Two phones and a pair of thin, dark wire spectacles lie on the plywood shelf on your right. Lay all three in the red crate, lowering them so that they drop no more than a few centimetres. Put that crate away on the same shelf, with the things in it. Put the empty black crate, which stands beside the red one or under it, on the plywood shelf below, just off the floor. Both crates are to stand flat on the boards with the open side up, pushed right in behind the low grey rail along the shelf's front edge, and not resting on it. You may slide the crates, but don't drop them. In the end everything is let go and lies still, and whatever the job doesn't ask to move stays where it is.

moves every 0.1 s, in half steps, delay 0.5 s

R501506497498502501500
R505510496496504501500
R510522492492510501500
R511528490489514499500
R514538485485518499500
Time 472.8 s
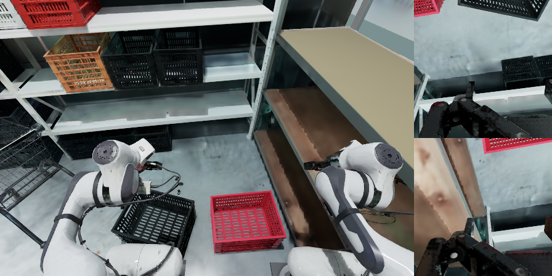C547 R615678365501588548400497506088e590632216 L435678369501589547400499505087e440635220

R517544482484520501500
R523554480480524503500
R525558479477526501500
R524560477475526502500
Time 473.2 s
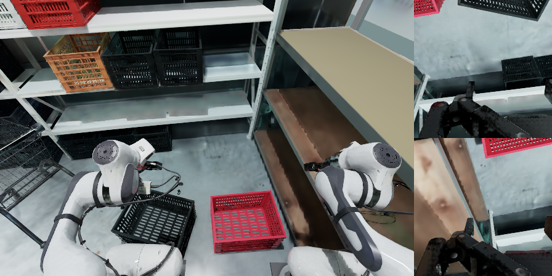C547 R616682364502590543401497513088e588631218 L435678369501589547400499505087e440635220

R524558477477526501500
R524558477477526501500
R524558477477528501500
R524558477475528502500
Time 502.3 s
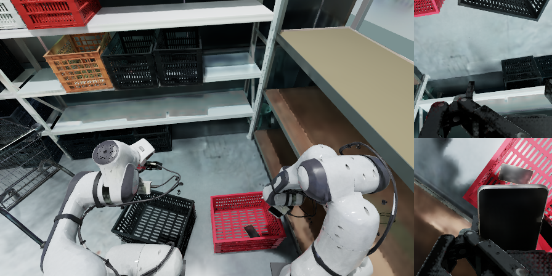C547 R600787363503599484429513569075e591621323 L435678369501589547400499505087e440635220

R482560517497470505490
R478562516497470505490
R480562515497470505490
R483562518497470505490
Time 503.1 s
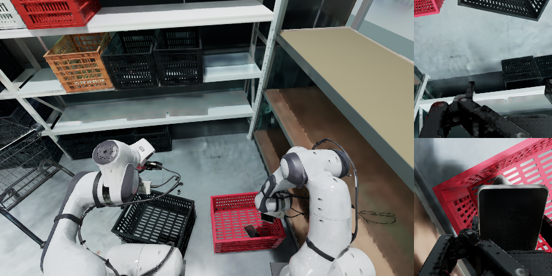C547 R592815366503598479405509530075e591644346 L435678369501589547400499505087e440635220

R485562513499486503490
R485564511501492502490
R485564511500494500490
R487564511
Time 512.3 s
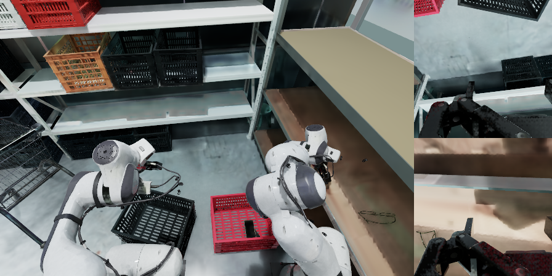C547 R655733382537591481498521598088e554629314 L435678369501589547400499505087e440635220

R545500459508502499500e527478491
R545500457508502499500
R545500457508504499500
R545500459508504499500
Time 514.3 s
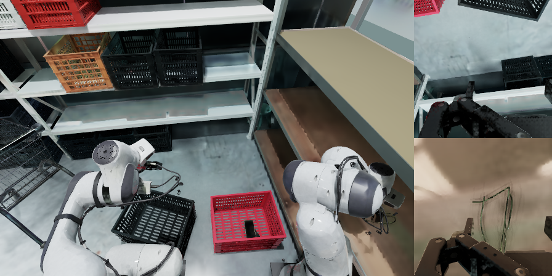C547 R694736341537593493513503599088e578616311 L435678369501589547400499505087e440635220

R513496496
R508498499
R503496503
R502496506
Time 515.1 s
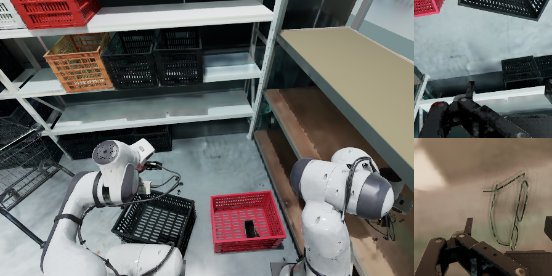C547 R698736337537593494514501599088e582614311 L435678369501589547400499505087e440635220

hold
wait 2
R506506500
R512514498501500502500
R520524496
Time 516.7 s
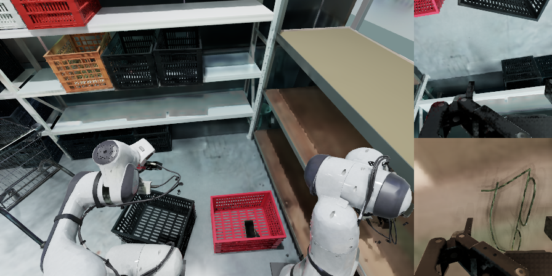C547 R702743337536593495512500599088e592614312 L435678369501589547400499505087e440635220

R502508499
hold
R500502500500500500460
R500502500500500500460
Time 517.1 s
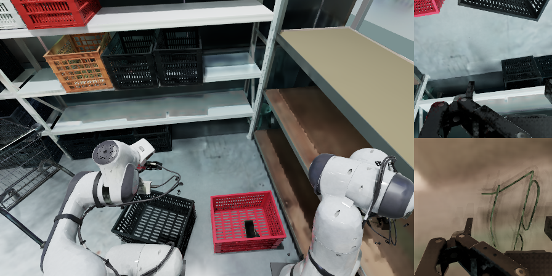C547 R703745337535594496512500599088e595614312 L435678369501589547400499505087e440635220

R500502500500500500460
R500500500500500500460
R500500500500500500460
R500500500500500500460
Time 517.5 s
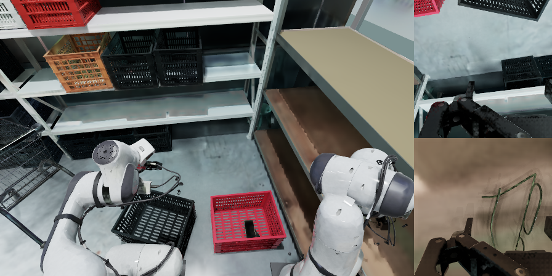C547 R703746337535593496512500599087e596614313 L435678369501589547400499505087e440635220

R500500500500500500469
R500500500500500500478
R497502499500500500488
R496498499
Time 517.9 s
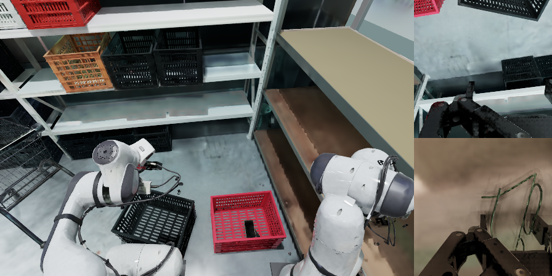C547 R703746337535593496512500599049e596614312 L435678369501589547400499505087e440635220

hold
R499496498
hold
hold
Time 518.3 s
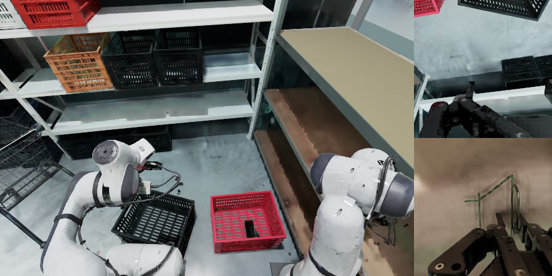C547 R703746337535593496512500599019e596614312 L435678369501589547400499505087e440635220

hold
hold
hold
hold
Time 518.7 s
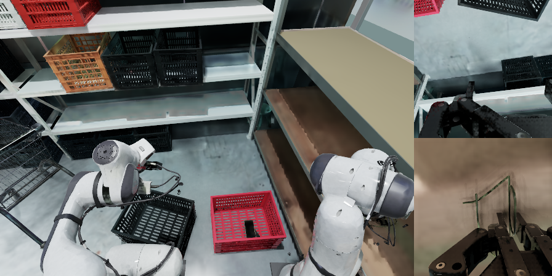C547 R703745337536593496512500599018e596614312 L435678369501589547400499505087e440635220

hold
hold
hold
R500498500
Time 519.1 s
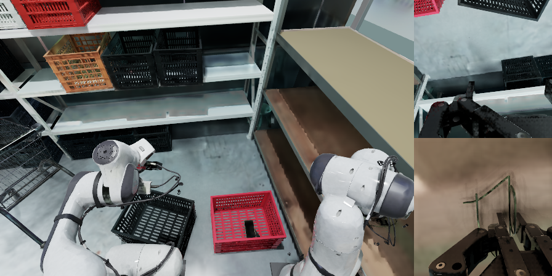C547 R703745337535593496512500599018e596614312 L435678369501589547400499505087e440635220

R500494500
R500496500500500500482
R500498500500500500482
R500500500500500500484
R500500500500500500493
R498502501500500500495
R498502501500500500495
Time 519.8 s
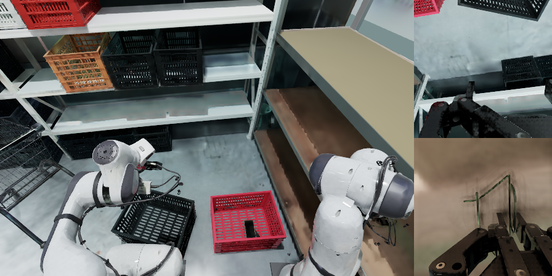C547 R703744337536593496512500599016e595614312 L435678369501589547400499505087e440635220

R498502501500500500495
hold
hold
hold
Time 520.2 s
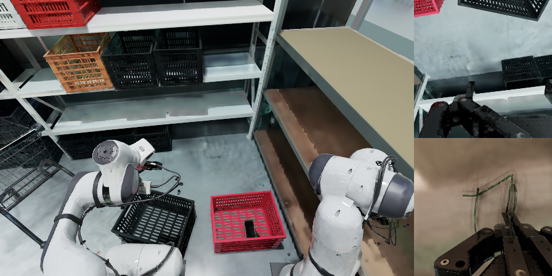C547 R703744337536593496512500599006e595614312 L435678369501589547400499505087e440635220

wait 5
R497496499
R497492499
R492482501
R491474503498498501496
R485468511498492501496
R480470517500488500496
R474474523500486500496
R472480524497484499496
R478484522497488499496
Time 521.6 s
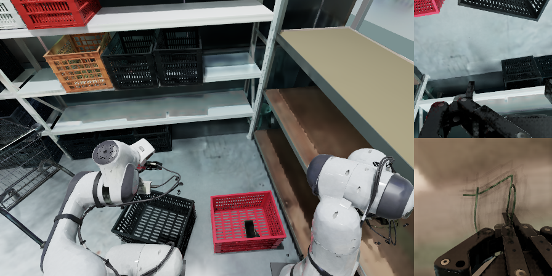C547 R701742337535593496511500599005e591613310 L435678369501589547400499505087e440635220

R484490516499490498496
R489494512500490500496
R490494514500490500496
R490496514500492500496
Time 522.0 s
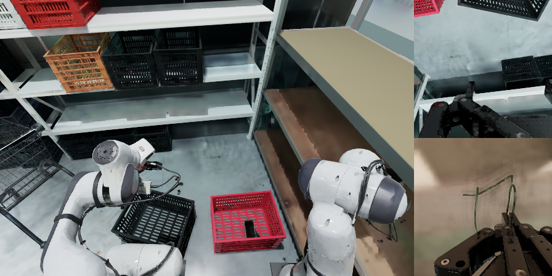C547 R696737342536593498501501600005e585613308 L435678369501589547400499505087e440635220

R493496511500494500496
R492496509500494500496
R493496511500494500496
R493496511500494500496
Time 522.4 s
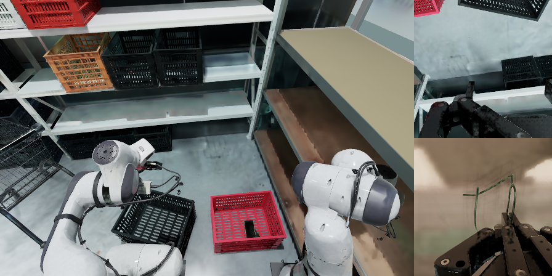C547 R692736345536593500494502600005e581613306 L435678369501589547400499505087e440635220

R497496505
R501496502
R502496499
R503496501
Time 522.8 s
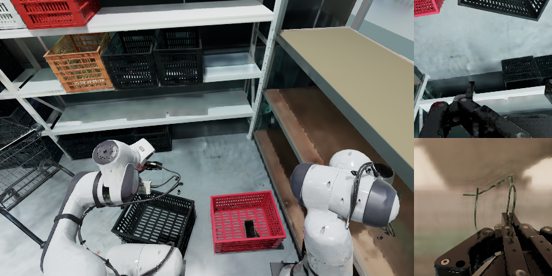C547 R690736348536593501489503599005e580613305 L435678369501589547400499505087e440635220

R503496501
R504496499
R502498499
hold
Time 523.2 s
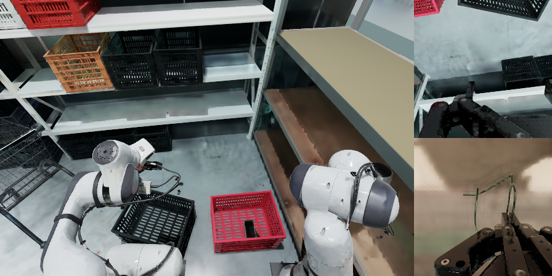C547 R689736348536593502488503599005e579613305 L435678369501589547400499505087e440635220

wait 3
R482498523497486499496
R462494544496474499496
R449494555497470499496
R453494548496472499496
R456496544496472501496
R453494549498470501496
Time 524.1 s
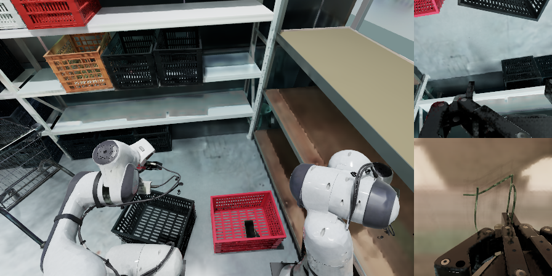C547 R689735349536593502484504599005e578613304 L435678369501589547400499505087e440635220

R453494549498470501496
R453498549498470501496
R456496551497472499496
R454496551498472501496
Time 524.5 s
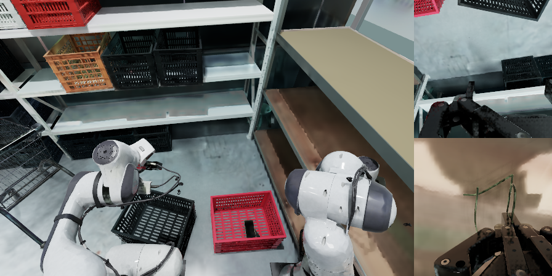C547 R678734361535593507462507592005e575612301 L435678369501589547400499505087e440635220

R454496551496470501496
R454498551496470501496
R456496551496470501496
R451498550496470501496
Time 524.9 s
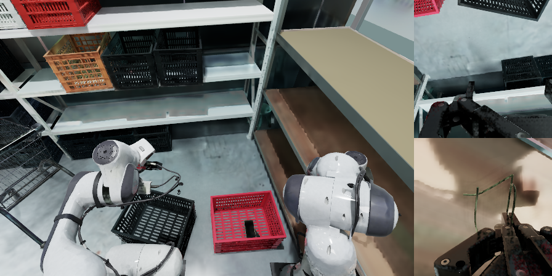C547 R668733372533593513443509581005e574612298 L435678369501589547400499505087e440635220

R451496550496470501496e507498502
R454496551497472499496e509498503
R454496551497472499496
R454498551496470501496
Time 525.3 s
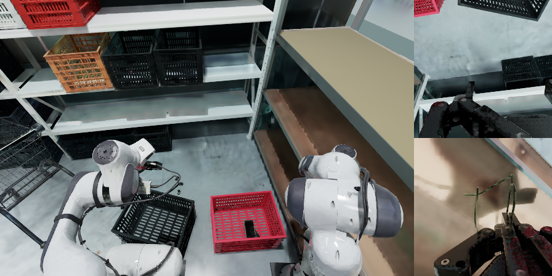C547 R658732383530594518426511566005e575611296 L435678369501589547400499505087e440635220

R455498553496470501496
R457496553496470501496
R454496551498470501496
R454496551496472501496
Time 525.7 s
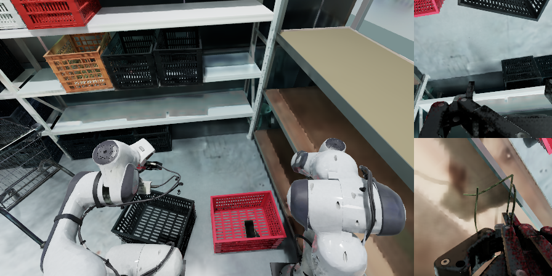C547 R647731393526594521413513548005e577610296 L435678369501589547400499505087e440635220

R456498551496472501496
R456498551496472499496
R456506540496474499496e515504520
R458512531496476499496
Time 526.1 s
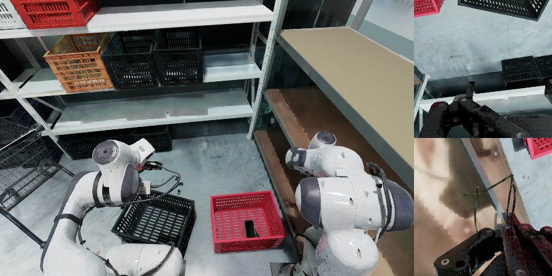C547 R637729404521595524405514527005e583610298 L435678369501589547400499505087e440635220

R460524518496480499496
R465532510495484497496
R470544493494488496496
R470550487496492495496
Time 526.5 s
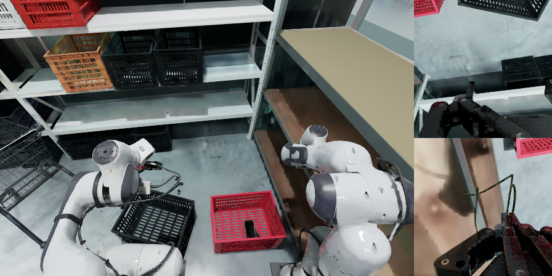C547 R629729413516596525401515508005e588610300 L435678369501589547400499505087e440635220

R471556478496492495496
R473556477494492494496
R474556479494494494496
R472556480494494496496
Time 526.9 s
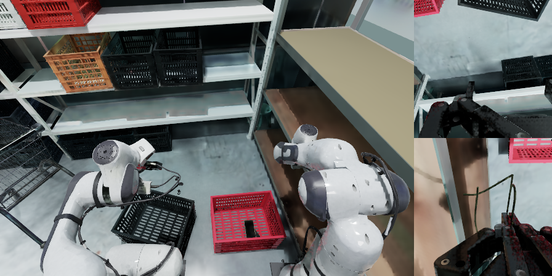C547 R620736415515596522402517493005e584612305 L435678369501589547400499505087e440635220

R471558478496494495496
R473556477496494495496
R473556477494492494496
R473558477494492496496
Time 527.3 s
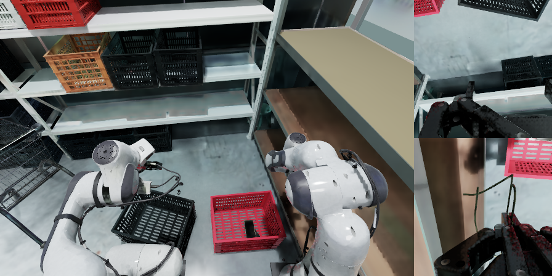C547 R614747410518597518403520487005e578615309 L435678369501589547400499505087e440635220

R474558479494492496496
R473558477494490496496
R471558478495486497496
R474558479496484499496
